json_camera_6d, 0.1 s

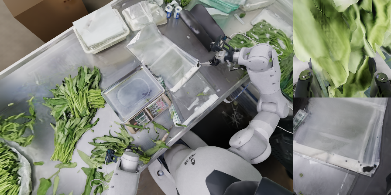R 327 -239 759, -73 -24 64, 47 -85 23, 126. L -122 345 843, -18 15 97, 20 -96 18, 58. Camera 935, 0 -21 -98
{"right": {"position": [0.327, -0.239, 0.759], "rotation": [-0.487, -0.468, -0.737, 0.472, -0.851, 0.229], "gripper": 0.126}, "left": {"position": [-0.122, 0.345, 0.843], "rotation": [-0.964, -0.224, -0.145, 0.197, -0.963, 0.184], "gripper": 0.058}}

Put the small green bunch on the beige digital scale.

{"right": {"position": [0.327, -0.239, 0.759], "rotation": [-0.487, -0.468, -0.737, 0.472, -0.851, 0.229], "gripper": 0.126}, "left": {"position": [-0.122, 0.346, 0.843], "rotation": [-0.964, -0.224, -0.143, 0.196, -0.963, 0.187], "gripper": 0.016}}
